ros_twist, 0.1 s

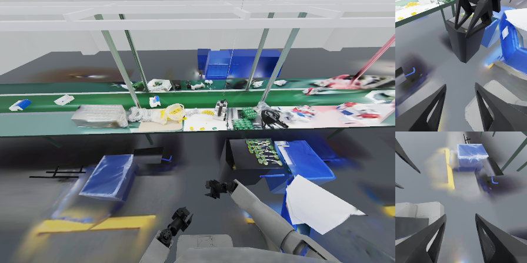R 418 -3 89, 10 72 -68, 99 -13 1, 58. L 290 123 79, 63 -51 -59, -67 -74 -7, 58. Base. Camera 157 60 1028, 65 0 -76, -1 -100 0

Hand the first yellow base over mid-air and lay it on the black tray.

right_twist: {linear: {x: 0.000, y: 0.000, z: 0.000}, angular: {x: 0.00, y: 0.00, z: 0.00}}
right_gripper: {position: 0.058}
left_twist: {linear: {x: 0.000, y: 0.000, z: 0.000}, angular: {x: 0.00, y: 0.00, z: 0.00}}
left_gripper: {position: 0.058}
cmd_vel: {linear: {x: 0.048, y: 0.016}, angular: {z: -0.03}}
